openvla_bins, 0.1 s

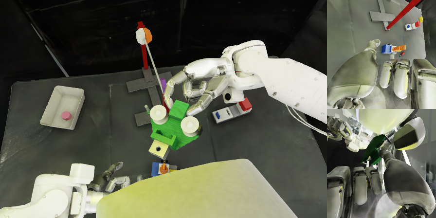R 38 -1 456, -45 84 -32, 87 32 -38, 30, tips -50 -76 199, -47 -115 198, -27 -77 97, -7 -79 92, 11 -86 82. L -99 180 622, 43 -55 71, 84 54 -10, 54, tips -54 62 198, -53 126 198, -27 78 98, -6 80 93, 13 86 84. Camera 800, 0 -42 -91

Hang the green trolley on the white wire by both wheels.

130 131 133 107 120 139 0 128 128 128 128 128 128 128 128 128 128 128 128 128 128 128 128 128 128 128 128 128 148 128 128 128 128 128 128 128 128 128 128 128 128 128 128 128
